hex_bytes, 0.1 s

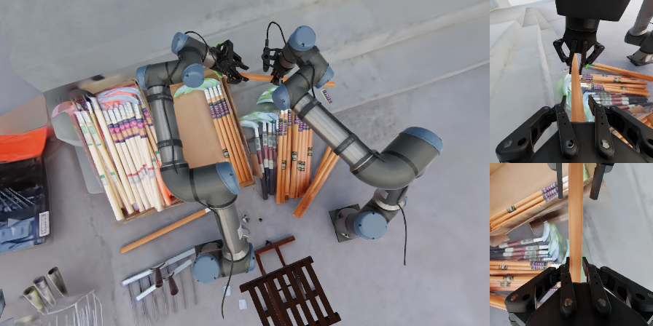R 123 908 580, -19 97 17, 3 -16 99, 29. L 0 878 579, 77 64 4, -1 7 -100, 48. Camera 1295, -1 98 20, 100 1 0

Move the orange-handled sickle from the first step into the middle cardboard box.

800800800800800800FFF7DA8028328008008007B4
